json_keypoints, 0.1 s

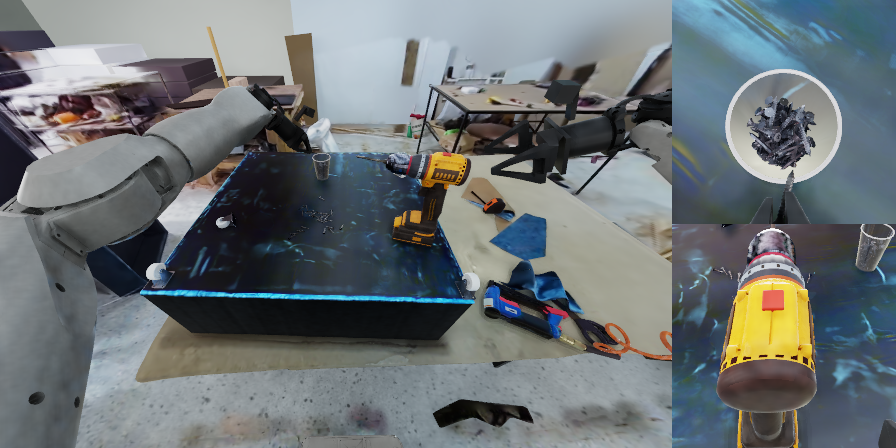R 550 -259 249, 31 85 -44, 94 -34 0, 89. L 872 156 125, 31 -54 -78, -86 -52 2, 6. Base. Head 0 43. Camera 157 62 450, 72 0 -69, -1 -100 -1
{"right": {"points": [513.0, -360.6, 301.8, 498.9, -240.4, 249.6, 601.4, -278.0, 249.4]}, "left": {"points": [835.1, 220.5, 218.4, 861.4, 149.0, 124.8, 883.4, 162.3, 124.4]}, "base": [0.0, 0.0, 0.000], "head": [0.000, 0.756]}

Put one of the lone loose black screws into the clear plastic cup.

{"right": {"points": [513.0, -360.5, 301.7, 498.7, -240.3, 249.4, 601.6, -278.1, 249.2]}, "left": {"points": [840.4, 215.3, 219.5, 868.9, 146.2, 125.2, 886.2, 156.4, 125.0]}}
